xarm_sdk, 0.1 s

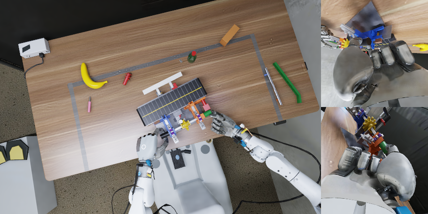R 411 -145 127, 40 81 43, -40 -28 88, 17, tips -59 -151 228, -57 -174 227, -28 -145 132, -7 -147 129, 13 -153 122. L 375 82 135, 13 -48 -87, 98 21 2, 18, tips -64 154 216, -66 184 219, -33 152 123, -12 154 120, 8 159 113. Camera 404 98 1133, 10 -3 -99, -28 -96 0
right.set_servo_cartesian([411.3, -145.0, 127.1, 63.6, 12.0, 147.8])
right.set_gripper_position(151)
right.move_thumb(-59.2, -150.6, 228.0)
right.move_index(-57.1, -174.2, 227.1)
right.move_middle(-28.2, -145.3, 131.9)
right.move_ring(-7.1, -146.8, 129.0)
right.move_little(12.7, -152.8, 121.9)
left.set_servo_cartesian([375.5, 81.7, 135.3, 178.5, 29.8, 101.6])
left.set_gripper_position(161)
left.move_thumb(-64.2, 153.6, 215.7)
left.move_index(-66.4, 183.8, 218.5)
left.move_middle(-32.6, 151.7, 122.7)
left.move_ring(-11.7, 153.7, 120.4)
left.move_little(8.2, 159.4, 113.2)

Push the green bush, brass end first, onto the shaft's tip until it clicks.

right.set_servo_cartesian([413.7, -149.0, 127.0, 63.6, 12.3, 147.2])
right.set_gripper_position(0)
right.move_thumb(-59.5, -150.2, 228.2)
right.move_index(-57.2, -174.3, 227.2)
left.set_gripper_position(0)
left.move_thumb(-64.4, 153.4, 215.7)
left.move_index(-66.2, 183.3, 218.4)
left.move_middle(-32.7, 151.8, 122.5)
